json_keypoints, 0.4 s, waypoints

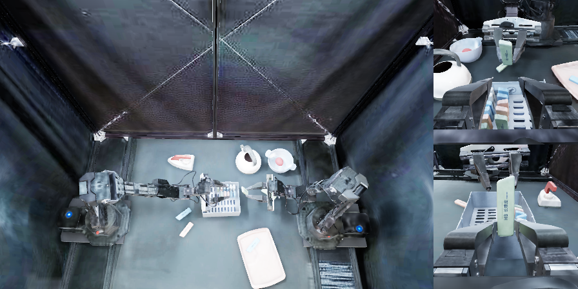R 114 -145 115, 4 99 -15, 100 -4 3, 20. L 109 -49 134, 10 -96 -28, -99 -9 -6, 35. Camera -211 -2 1252, 44 0 -90, 1 -100 1
{"right": {"points": [109.1, -263.8, 133.3, 94.0, -144.6, 114.1, 134.1, -146.1, 115.3]}, "left": {"points": [96.2, 65.5, 167.2, 81.3, -51.6, 132.3, 135.8, -46.7, 135.9]}}

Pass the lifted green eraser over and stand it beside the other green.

{"right": {"points": [109.0, -263.9, 133.3, 104.0, -145.1, 114.3, 124.0, -145.8, 114.9]}, "left": {"points": [104.9, 27.7, 171.2, 80.6, -93.0, 158.9, 140.7, -90.1, 158.4]}}
